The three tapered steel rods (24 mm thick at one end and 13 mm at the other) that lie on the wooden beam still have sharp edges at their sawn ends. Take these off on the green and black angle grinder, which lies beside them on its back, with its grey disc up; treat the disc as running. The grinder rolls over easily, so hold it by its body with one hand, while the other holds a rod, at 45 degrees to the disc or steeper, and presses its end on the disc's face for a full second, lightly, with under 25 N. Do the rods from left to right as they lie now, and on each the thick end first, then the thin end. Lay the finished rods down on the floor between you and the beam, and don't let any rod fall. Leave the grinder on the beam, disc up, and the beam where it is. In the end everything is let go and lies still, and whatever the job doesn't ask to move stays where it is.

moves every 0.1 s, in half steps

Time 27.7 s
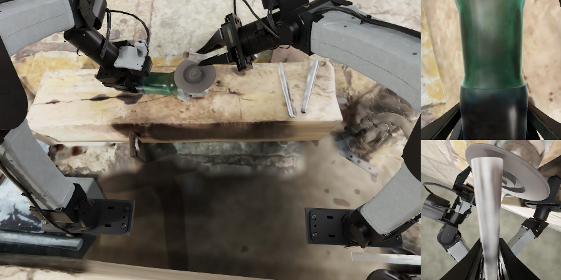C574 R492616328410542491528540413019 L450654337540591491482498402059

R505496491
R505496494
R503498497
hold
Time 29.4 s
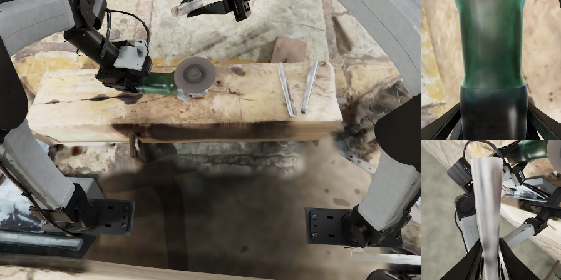C574 R488591336410542491539569439019 L450654337540591491482498402059

R498534517621442510490
R498532520625440512490
R498532520628438511490
R498532520630438513490
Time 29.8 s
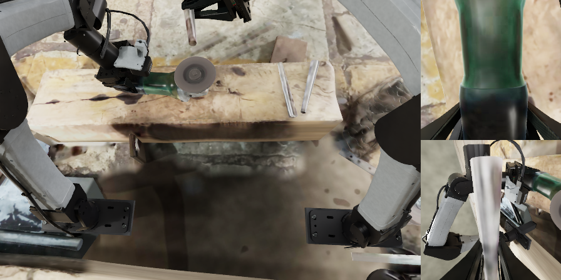C574 R488591336410543490543590501019 L450654337540591491482498402059

R498532520630438513490
R498530520630438513490
R498530520631438514490
R497530521620444512490
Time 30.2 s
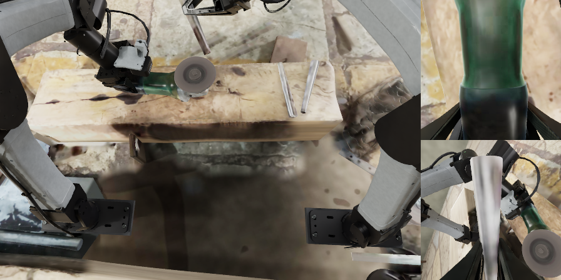C574 R488592336411543490528572564019 L450654337540591491482498402059

R497530521610448511490
R497540521576464508490
R497550521546478505490
R498570520521490503490
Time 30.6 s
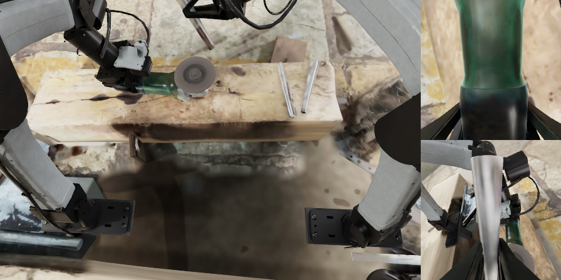C574 R488593337411544490511543590019 L450654337540591491482498402059

R500582518508496499490
R498568517
R498550520506500502490
R498540520507500504490
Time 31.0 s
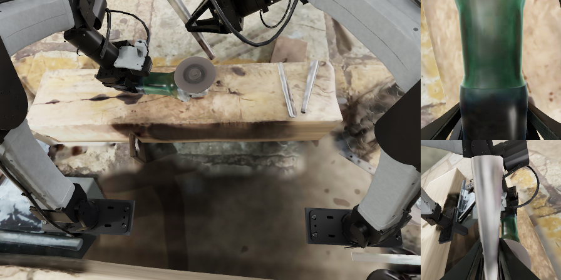C574 R488602337411545489510542590019 L450654337540591491482498402059

R498544517
R501542514
R501536514
R501536514
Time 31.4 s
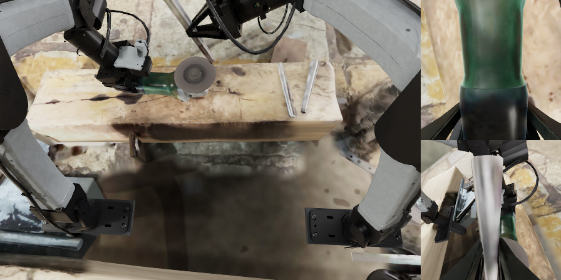C574 R488606337411545489510541591019 L450654337540591491482498402059

R501534514
R501536514
R501532511
R501528511
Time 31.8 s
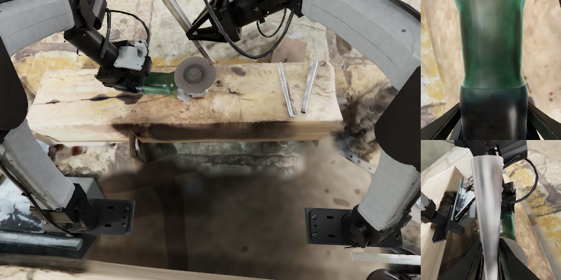C574 R488608337411545490510541591019 L450654337540591491482498402059

R502524513
R502522513
R502522510
R502522510
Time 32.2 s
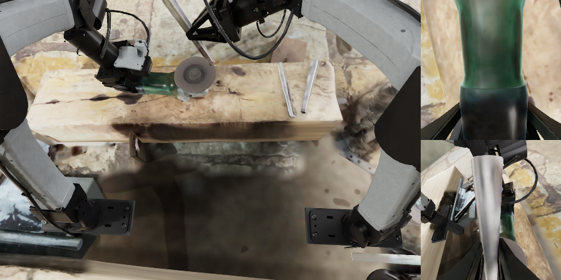C574 R488608337411544490510540591019 L450654337540591491482498402059

R502522510
R502520510
R502522510
R502520510
R502522510
R502522510
R502522510
R502522510
R502522510
R502520510
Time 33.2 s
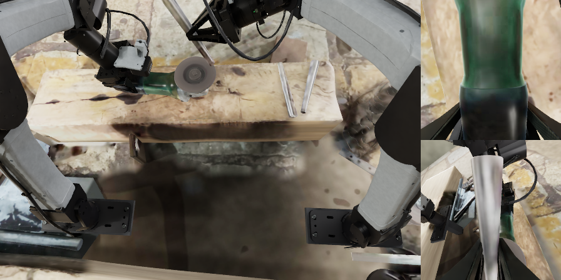C574 R488609338411544490510540591019 L450654337540591491482498402059

R503516508
R500514506
R500514503
R499514502
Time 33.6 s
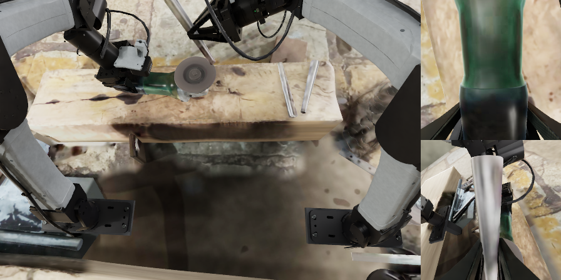C574 R488609338411544491510539591019 L450654337540591491482498402059

R499514502
R499514502
R499514502
R499514502
R499514502
R499514502
R499514502
R499512502
R500508500
hold
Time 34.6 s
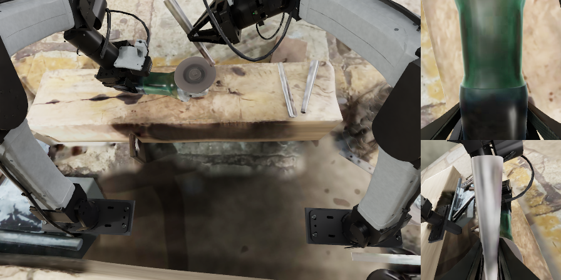C574 R488611339411544490510540591019 L450654337540591491482498402059

hold
R501496498
R501496498
R501496498
R500496500
R498496499
R498496499
R498496499
R501496498
R501500496504498501490
R501506493509496502490
R504514490513494503490
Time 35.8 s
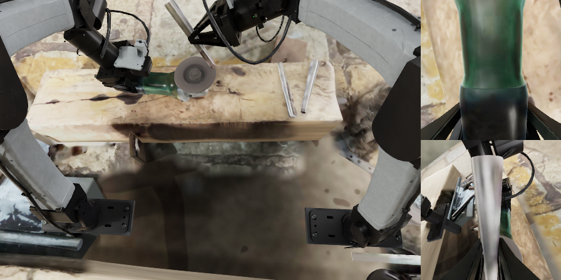C574 R489613338411545490510540591019 L450654337540591491482498402059

R502514489516492503490
R502508491514492505490
R498502496514494505490
R497502497512496505490
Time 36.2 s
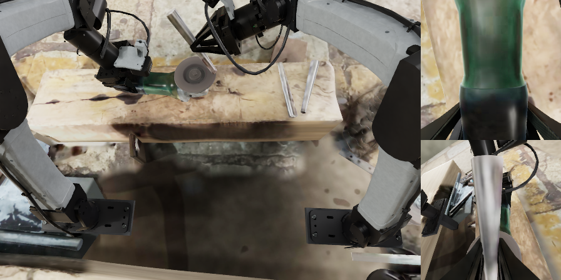C574 R489617337411544489507536593019 L450654337540591491482498402059

R500510497507498504490
R503524497504500498490
R505538497501504490490
R508554497498506485490
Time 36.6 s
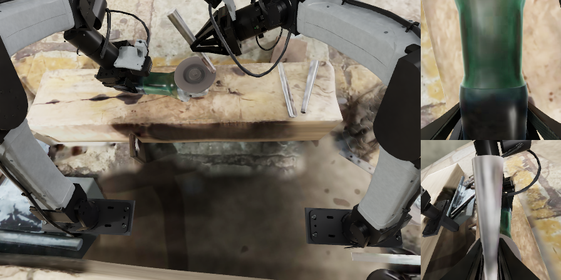C574 R489617337409540488503535594019 L450654337540591491482498402059

R514570499494510476490
R517582499492510472490
R520594499489512470490
R521596497488512468490
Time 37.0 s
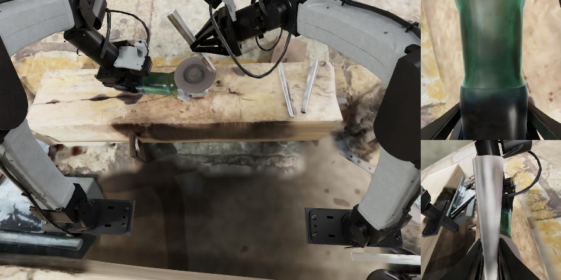C574 R489617337409539488502534594019 L450654337540591491482498402059

R521598497486512467490
R522600496486512467490
R522604496486512464490
R522606496486512464490
R525606496485512463490
R524604497486512464490
R522602496485512466490
R522598496486512467490
R521596497486512467490
R521588497488512468490
R518582497488512471490
R514558499491510476490
R510534498496508480490
R508520499498508485490
R504504501501506487490
R506506502499508486490
R506508502499508486490
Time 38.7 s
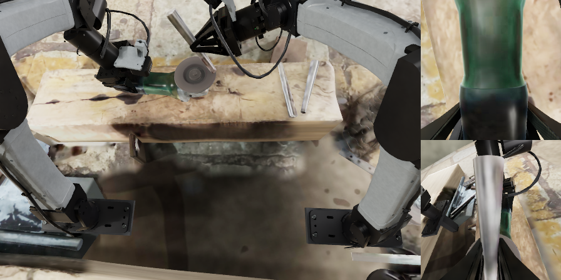C574 R489617337409539488502534594019 L450654337540591491482498402059

R506508502499508486490
R506508502501506487490
R506508502501506487490
R506508502499506486490
R506508502501506487490
R504508501499506489490
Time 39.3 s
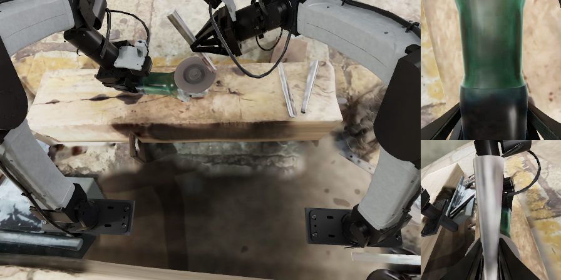C574 R489617337409540488503534594019 L450654337540591491482498402059

R504506501499506489490
R504506501499506489490
R504506501499506489490
R504506501499506489490
R504506501499506489490
R504506501499506489490
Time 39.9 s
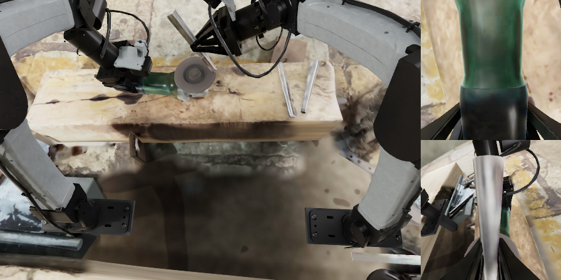C574 R489617337410541489504534594019 L450654337540591491482498402059

R504506501499504492490
R506504500500504494490
R504504498
R504504498
R504490498500504494490
R504478498498504493490
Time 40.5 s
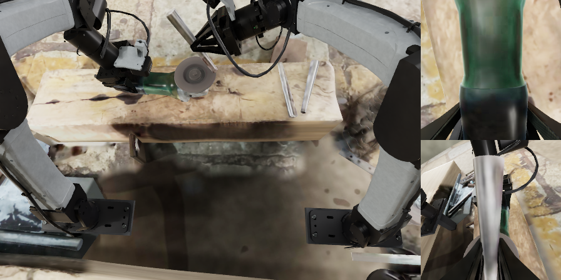C574 R489618338411544490506534594019 L450654337540591491482498402059

R504444498497506492490
R503410497498506493490
R496382480498510496490
R493374462498512496490
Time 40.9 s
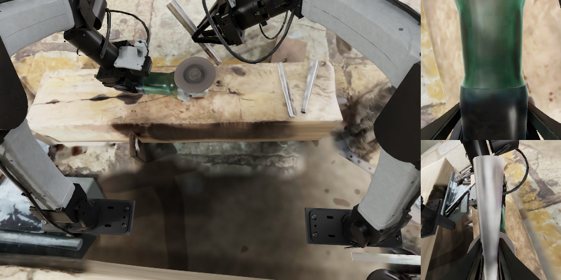C574 R490611339414551494515535593019 L450654337540591491482498402059

R494404428494518489490
R493426408491522486490
R493448422492520491490
R496478425491522489490
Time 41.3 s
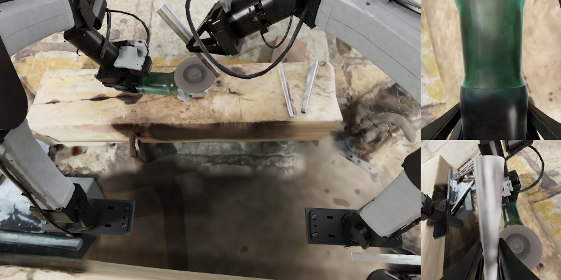C574 R489603325419559498525536590019 L450654337540591491482498402059

R497502434491526486490
R497514428490530484490
R493496451498524493490
R488482453503524497490
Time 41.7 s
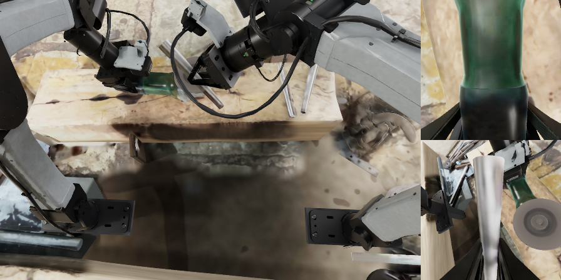C574 R490609312429570501539539584019 L450654337540591491482498402059

R490480451503526497490
R492490440501530493490
R489484455501524498490
R487488454501526498490
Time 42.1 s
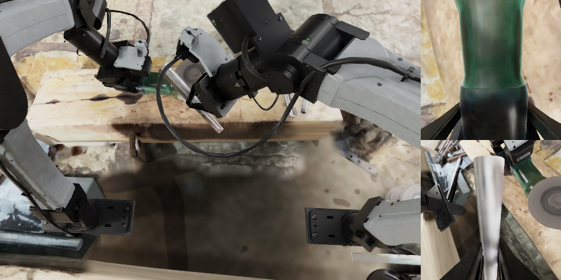C574 R489612301436577505549536579019 L450654337540591491482498402059

R490494454501530496490
R493502441499534492490
R490492454500526497490
R493500459498530496490
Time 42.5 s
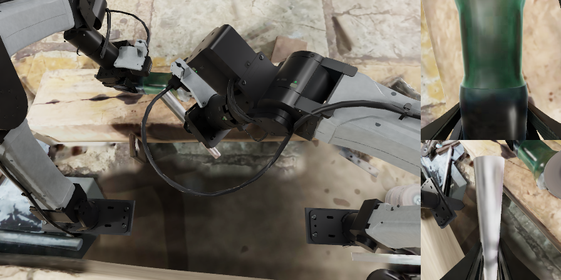C574 R489615290444582509559533574019 L450654337540591491482498402059

R496512462497534492490
R499522459496536489490
R497538458495536488490
R498554466495538485490
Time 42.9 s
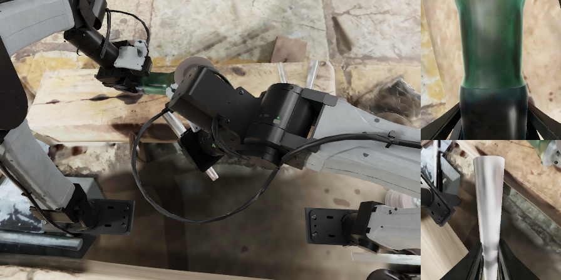C574 R489620281453588512570529565019 L450654337540591491482498402059

R499560483495540485490
R497576495495540482490
R497588500495540482490
R497594500494538479490
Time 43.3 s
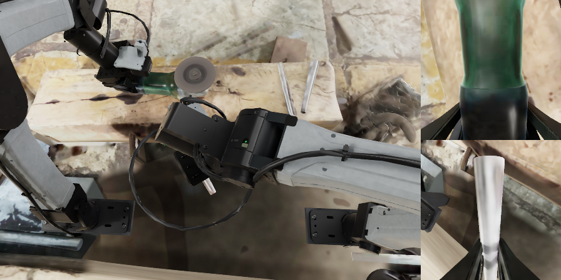C574 R490632278467593513582522552019 L450654337540591491482498402059

R496594502496538480490
R492590501497536482490
R492588501496536483490
R493590499498536485490
